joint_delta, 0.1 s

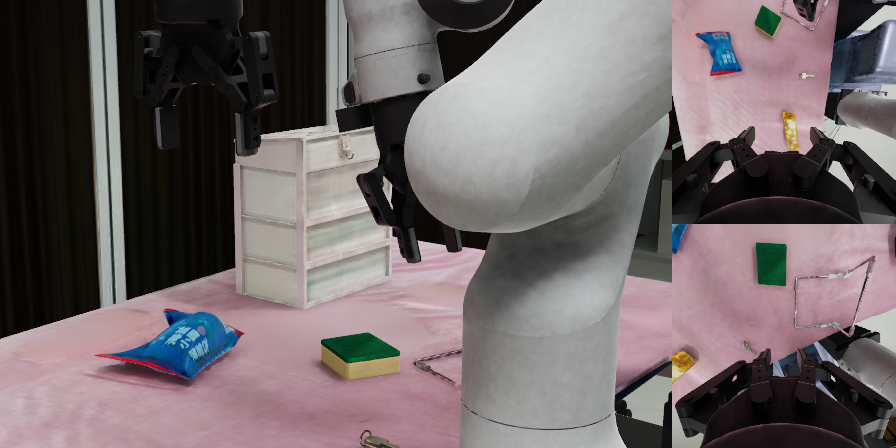R joints 28 -15 10 -151 12 124 11, 266 -8 184, -23 -2 -97, -42 -90 12, 42. L joints 1 -41 1 -153 -1 112 44, 328 258 311, -2 -3 -100, -100 -6 2, 85. Camera -358 930 448, 61 -76 -21, -78 -63 0

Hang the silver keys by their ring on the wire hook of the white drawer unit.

R516540507517512517464499
